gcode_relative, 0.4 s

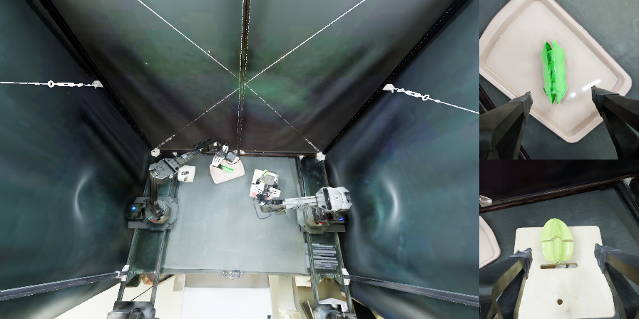R 161 -161 205, 83 -20 -53, -22 -97 2, 60. L 304 90 93, -17 -29 -94, -91 41 4, 59. Camera -218 15 1241, 44 -2 -90, 2 -100 3

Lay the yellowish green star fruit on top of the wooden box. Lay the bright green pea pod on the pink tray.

T1 G91 G1 X0.0 Y0.4 Z0.0 A0.0 B0.0 C0.0 S59.8
T2 G91 G1 X0.4 Y-0.4 Z0.9 A0.0 B0.0 C0.0 S59.7
